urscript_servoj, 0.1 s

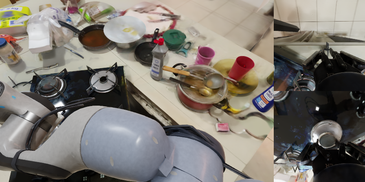R joints 52 59 18 -60 -19 126 8, 376 393 76, 7 13 -99, -89 46 0, 69. L joints 12 34 19 -108 -15 139 85, 546 650 47, -2 1 -100, 70 71 0, 30. Camera 148 2 748, 55 2 -84, 4 -100 0
servoj([0.9111, 1.0340, 0.3137, -1.0404, -0.3282, 2.1948, 0.1316]) # right
rq_move(55) # right
servoj([0.2153, 0.6006, 0.3266, -1.8769, -0.2655, 2.4298, 1.4749]) # left
rq_move(168) # left

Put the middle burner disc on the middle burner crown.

servoj([0.9016, 1.0120, 0.3154, -1.0916, -0.3283, 2.2106, 0.1353]) # right
rq_move(91) # right
servoj([0.2350, 0.6310, 0.3096, -1.8507, -0.2923, 2.4391, 1.4886]) # left
